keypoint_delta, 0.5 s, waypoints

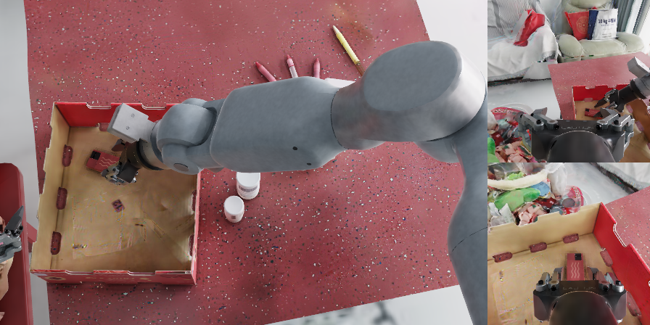R -238 1006 389, -56 80 19, 32 0 95, 48. L -353 799 247, 8 57 82, 100 -1 -9, 101. Camera 1035, 0 93 36, 100 0 0

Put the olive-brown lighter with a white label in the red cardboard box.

R570404518501502497506502505
